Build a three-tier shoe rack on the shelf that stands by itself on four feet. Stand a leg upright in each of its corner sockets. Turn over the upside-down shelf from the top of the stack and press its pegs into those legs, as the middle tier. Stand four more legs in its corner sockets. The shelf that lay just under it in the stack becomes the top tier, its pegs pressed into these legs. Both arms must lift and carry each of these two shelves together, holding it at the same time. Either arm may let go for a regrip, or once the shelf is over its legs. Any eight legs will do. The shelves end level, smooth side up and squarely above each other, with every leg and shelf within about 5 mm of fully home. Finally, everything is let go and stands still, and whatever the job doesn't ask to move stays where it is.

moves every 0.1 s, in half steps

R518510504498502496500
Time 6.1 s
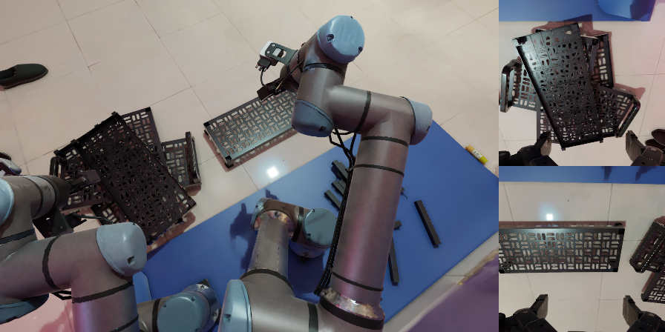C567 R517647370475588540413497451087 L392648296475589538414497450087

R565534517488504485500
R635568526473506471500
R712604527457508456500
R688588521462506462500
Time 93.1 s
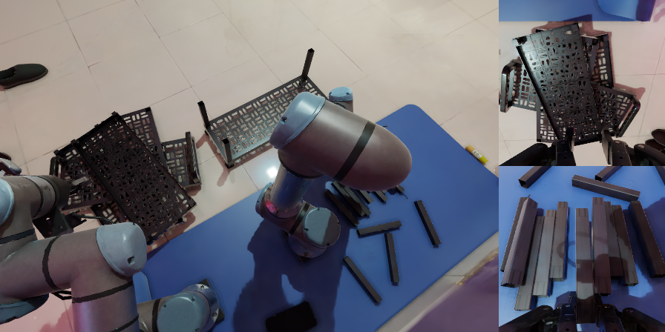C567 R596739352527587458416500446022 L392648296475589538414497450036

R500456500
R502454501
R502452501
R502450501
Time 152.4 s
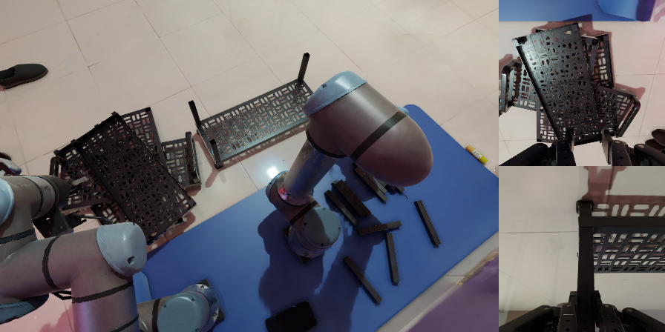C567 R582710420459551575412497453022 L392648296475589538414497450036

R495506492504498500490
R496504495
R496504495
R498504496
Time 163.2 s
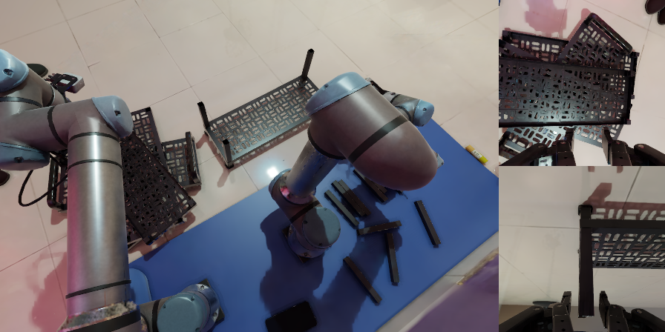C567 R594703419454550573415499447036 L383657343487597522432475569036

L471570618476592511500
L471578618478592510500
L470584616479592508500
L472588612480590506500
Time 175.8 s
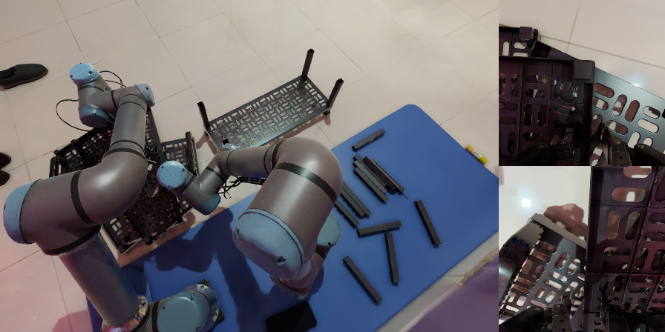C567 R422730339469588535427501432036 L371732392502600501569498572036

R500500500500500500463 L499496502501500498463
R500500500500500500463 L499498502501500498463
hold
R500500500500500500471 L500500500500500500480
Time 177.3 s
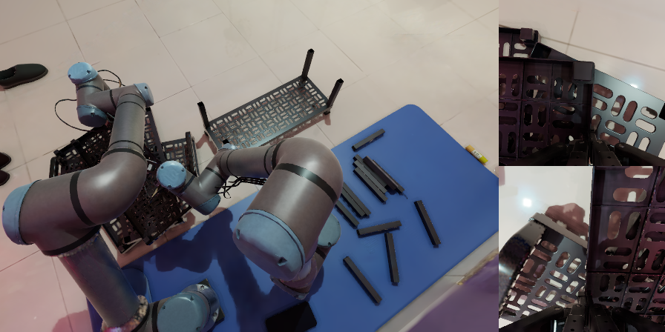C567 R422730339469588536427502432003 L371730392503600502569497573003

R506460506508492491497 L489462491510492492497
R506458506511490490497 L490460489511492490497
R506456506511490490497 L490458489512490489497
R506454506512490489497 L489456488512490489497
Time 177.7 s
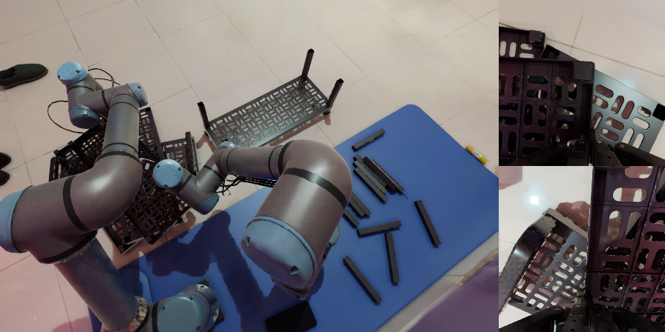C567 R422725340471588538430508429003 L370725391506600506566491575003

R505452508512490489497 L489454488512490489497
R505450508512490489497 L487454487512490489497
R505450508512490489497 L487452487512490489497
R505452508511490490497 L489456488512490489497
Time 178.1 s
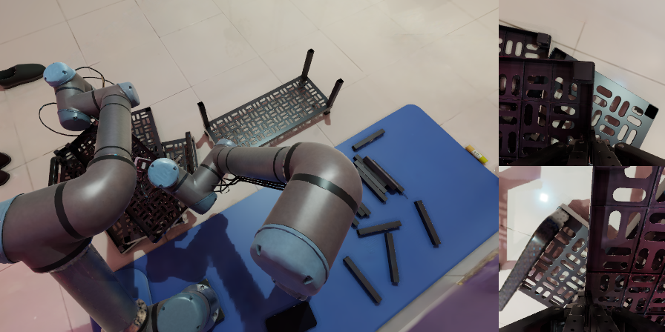C567 R423719340474587541433515427003 L368720389511599512562484577003

R505452508513490491497 L490456486511490490497
R505454508513490491497 L488456485511490490497
R505452508513488491497 L488456485511488490497
R505452508514488490497 L488456485512488489497
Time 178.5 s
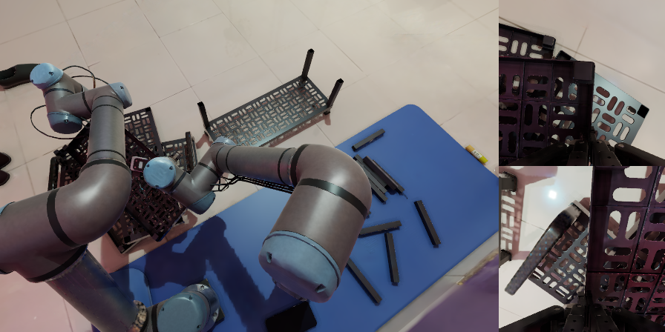C567 R423714341475586544437521425003 L367714388514598517558478579003

R504452509514488490497 L486456484514488490497
R504450509514488490497 L488454485514488490497
R504452509513488491497 L488454485514490490497
R504452509513488491497 L488454485513490491497
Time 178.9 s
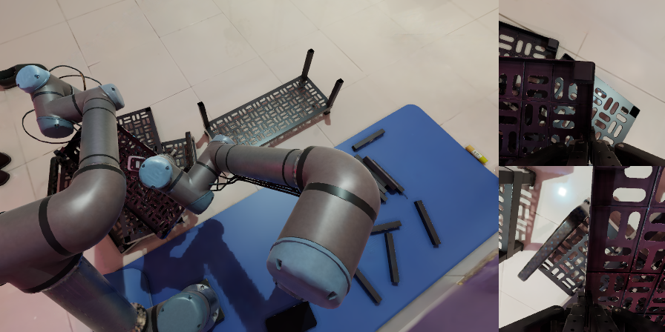C567 R424709342477585548441527424003 L365710387517596522553472580003

R504452509513488491497 L486456484513488491497
R504452509513488491497 L487456483513488491497
R504450509513488491497 L487456483514488490497
R504450509513488491497 L487456483514488490497
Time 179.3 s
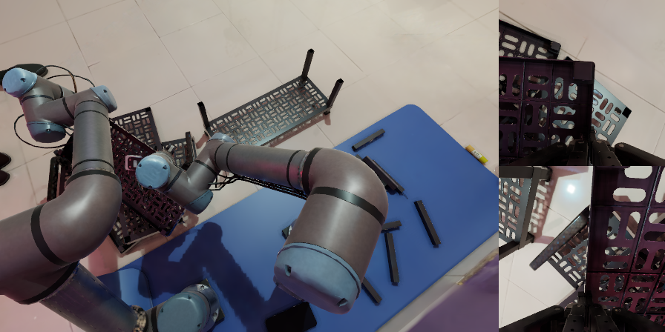C567 R424703344477583551447533422003 L364704385519594529548465581003

R503450511514488492497 L487456483514488490497
R504452509514488492497 L489458484513488491497
R503454511514488492497 L487458483513488491497
R503454511514488492497 L487458483513488491497
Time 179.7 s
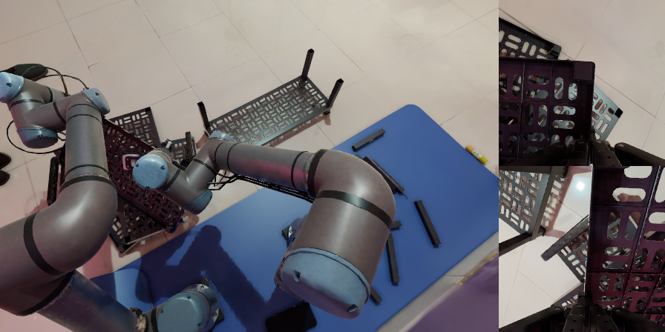C567 R425698345478581554452539422003 L362698383521591535542459581003

R503452511514488492497 L487456483513488491497
R503452511514488492497 L487456483514488492497
R503452511514488492497 L488456481514488492497
R503452511514488492497 L488456481514488492497
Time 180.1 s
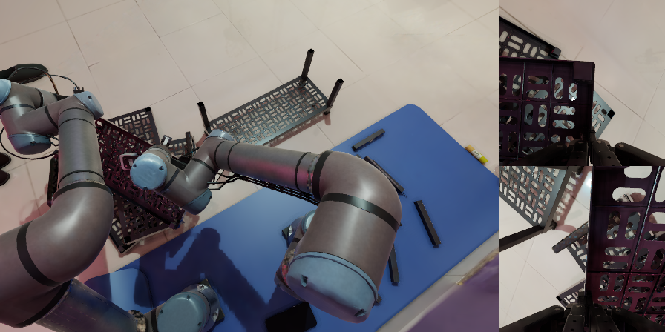C567 R425693346477578558457545422003 L360693381522589541537454580003

R501456510513488494497 L489460484513488494497
R503456511513488494497 L490460482513488494497
R503456511513488494497 L490460482514488492497
R501454513516486493497 L488458481514488492497
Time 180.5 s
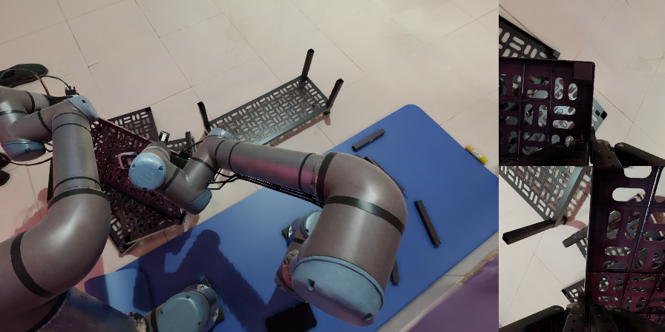C567 R425688347477576561463551422003 L359688379522585547532448579003

R501452513516486493497 L488458481514486492497
R501452513516486493497 L489456479514486492497
R501452513516486493497 L489456479514486492497
R501458510512488496497 L492464483513488494497
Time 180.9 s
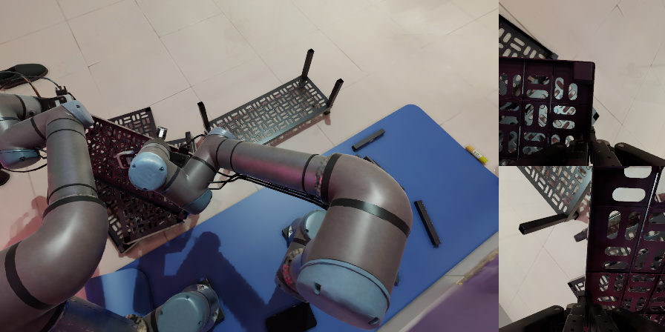C567 R425683349475573564469557424003 L357683377522582553526443578003

R500458512512488496497 L492464483513488494497
R500458512514488497497 L492462483513488494497
R500456514515488495497 L491460480515488495497
R500454514517486496497 L492458479515488495497
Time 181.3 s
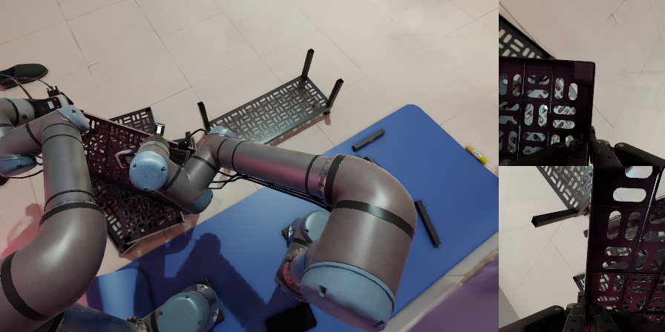C567 R425678350473570567474561425003 L356678375520578559520438576003

R502452515518486495497 L492458479516486493497
R502452515518486495497 L492456479516486493497
R502452515518486495497 L493458477518486495497
R501452517517486496497 L493456477518486495497
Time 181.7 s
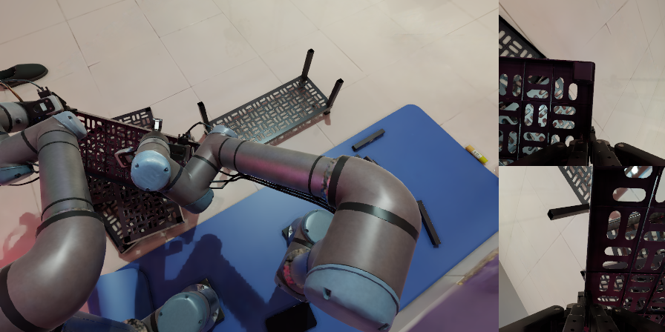C567 R425673352471566570480567429003 L355673372518574565515432572003

R501454517518484497497 L493456477518486495497
R501452517518484497497 L493456477518486495497
R501454517518484497497 L496456476518486495497
R500458514517486496497 L497462479517486496497
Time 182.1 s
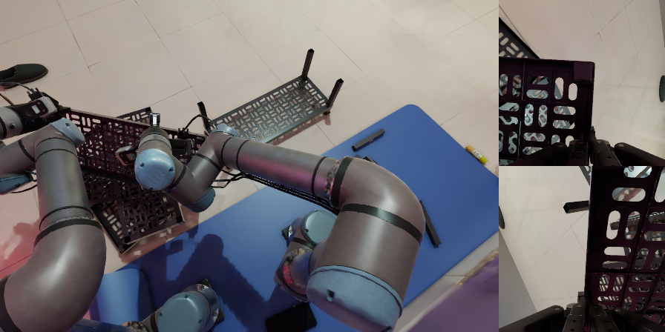C567 R425667354467561572485572432003 L354668369515568571509427568003

R502458515517486496497 L497460479517486496497
R502458515518486497497 L498460477518486497497
R501456517518484497497 L498458477518486497497
R501456517520484498497 L499458476519484496497
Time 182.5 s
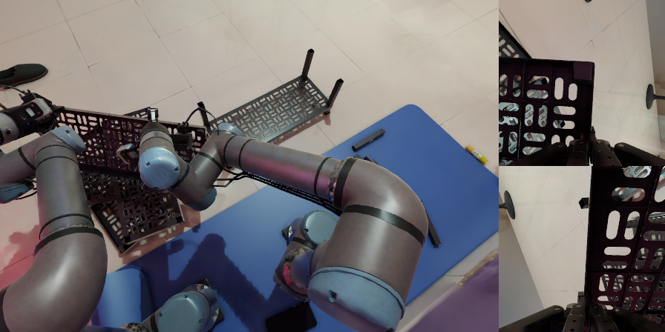C567 R425662356463556574490577437003 L353663367511563577504422563003

R501454517520482498497 L499458476519484496497
R500462514515486498497 L501466479517488496497
R500462514517486499497 L501466479517488496497
R500462514517486499497 L501464479517486499497
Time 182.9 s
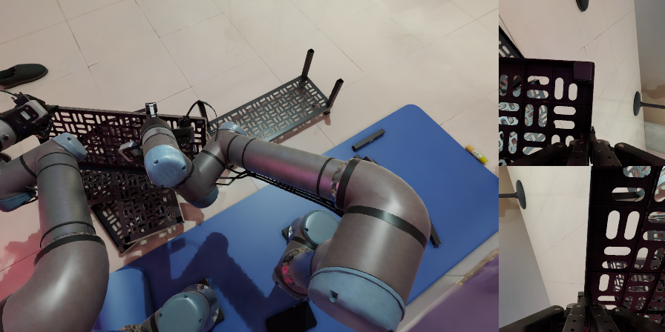C567 R425658358459551576495582443003 L352658364507557582499418557003

R501460517519484500497 L502462478520486498497
R501458517519482500497 L503458476520484498497
R501458517519482500497 L503460476520484498497
R501458517522482499497 L506460475522484499497
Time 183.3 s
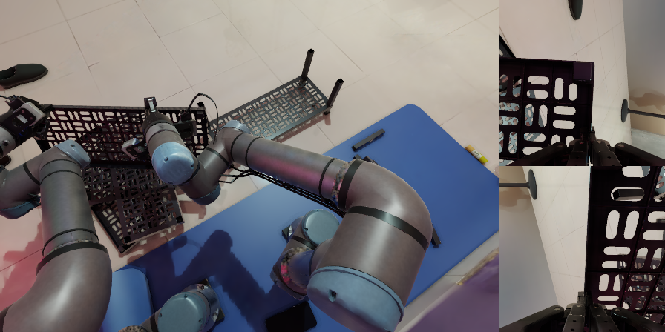C567 R426653360455546577498585448003 L352654362502551586496414551003

R502458520523482500497 L506460475522484499497
R502456520523482500497 L507458474523482500497
R502456520525482502497 L509458475523482500497
R503462518521484501497 L509464478521486501497
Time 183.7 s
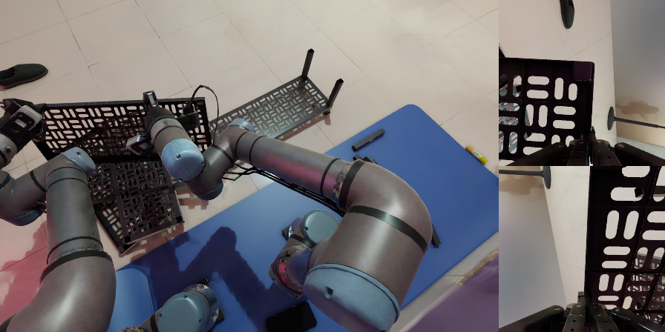C567 R426648362448538577502590457003 L352648358494542591492409541003

R503462518522482502497 L511464479522484502497
R503462518522482502497 L512464477522484502497
R504460519524480503497 L513462475524484503497
R503460521526480504497 L516462475527482503497
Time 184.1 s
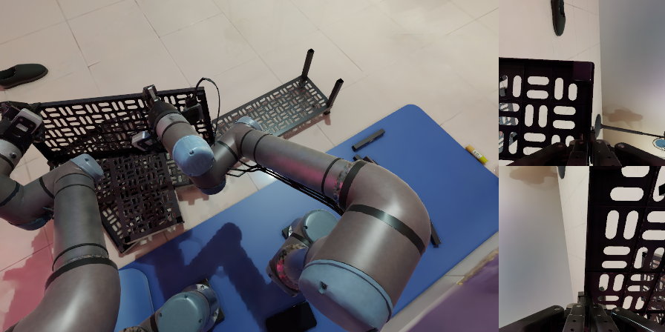C567 R426643365443530576504594466003 L353644356487533594490406532003

R505460522527480505497 L519462474528482504497
R507460523529478506497 L520462475528480504497
R507462523530478505497 L523464474530480505497
R508468521527480505497 L522468476527482505497
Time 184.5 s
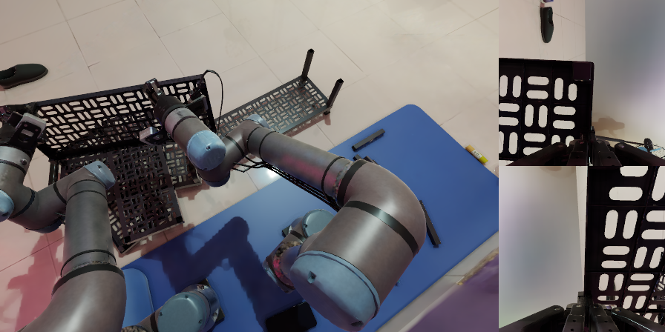C567 R427639368436520574504597477003 L355639352479521595490402520003

R508470521529480506497 L527470476527482505497
R510470522529480506497 L528470478528482508497
R513470525531480507497 L531470477530482509497
R511476521526482507497 L529476480525484509497
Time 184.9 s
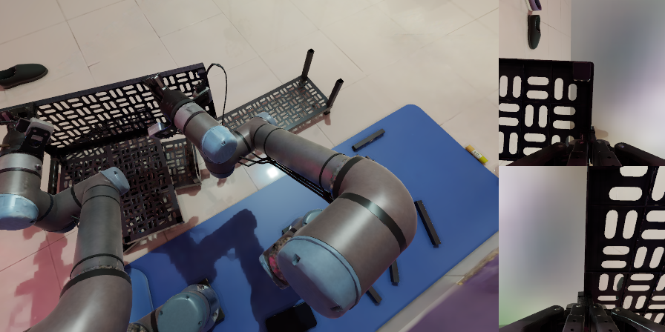C567 R428635371429509570502599490003 L357635350470510595492401507003

R508484514518488504497 L523482486520490506497
R505490508512492503497 L517490492512494503497
R502496504506496501497 L511496497506498501497
L507498500
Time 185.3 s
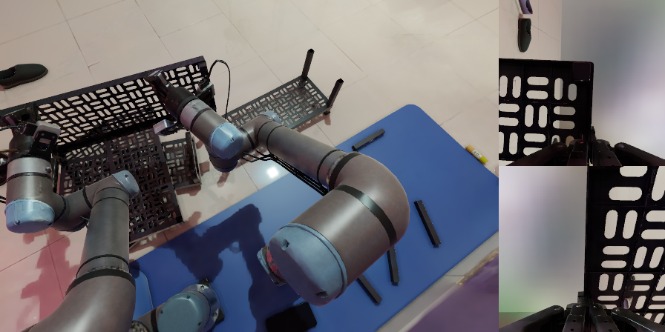C567 R429633372427503568501600496003 L359634348466503594494400501003

L506500501
L504500500
L504502500
L504502500
L504502500
L504502500
L504502500
L504502500
L504502500
L504500500
R499502497500498500540 L504500500
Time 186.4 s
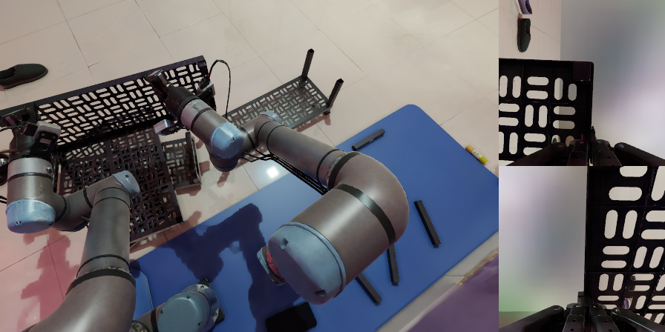C567 R429633372426503568501600496003 L359634348466503594494400501003

R499502497500498500540 L504500500
R499502497500498500540 L504502500
R499502497500498500540 L503502502
R500502500500500500540
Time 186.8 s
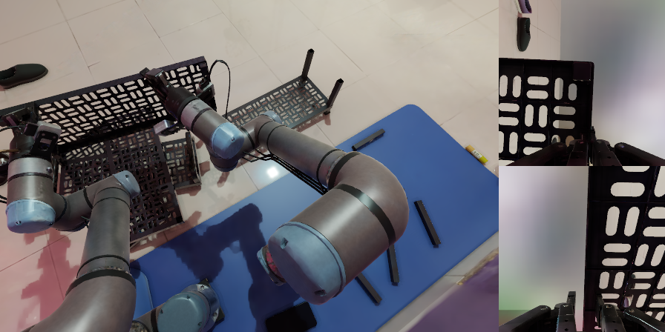C567 R429633372426503567501600496033 L359633348467502594494400500003

R502500501500500500540
R502500501500502500530
R502500501500502500527
R500500500500500500524
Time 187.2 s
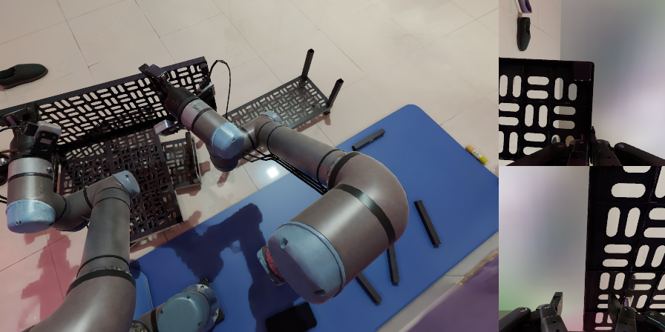C567 R429633372426503567501600496062 L360633348467503594494400501003

R500500500500500500513
hold
hold
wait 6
R500502500484500495500
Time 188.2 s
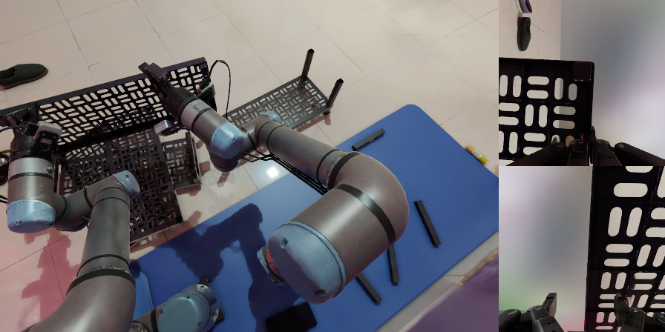C567 R429633372426503567501600496070 L360634348467503594494400501003

R500502500470498491500
R501502498456498487500
R501502498446496485500
R504504498441496484500
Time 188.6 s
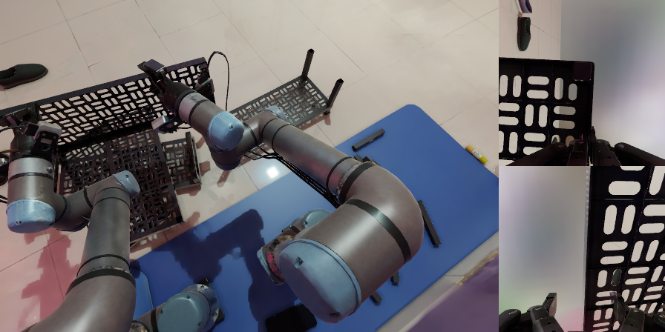C567 R428634372426517565506598480070 L360634348467503594494400501003

R505504496440496483500
R501506494438496482500
R497506493438496482500
R489508491438496482500
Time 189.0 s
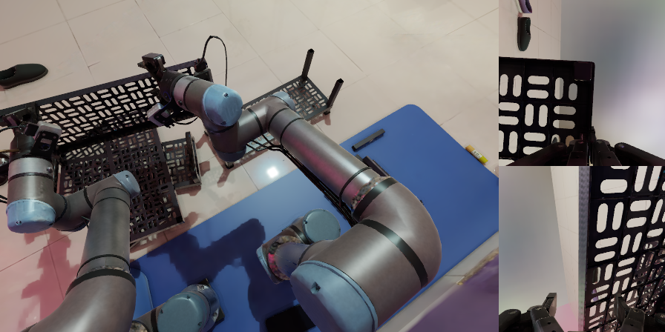C567 R428635372427539556513589456070 L360634348467503594494400501003

R485510490438496482500
R477512488438498482500
R472512487440498483500
R478512491452498486500
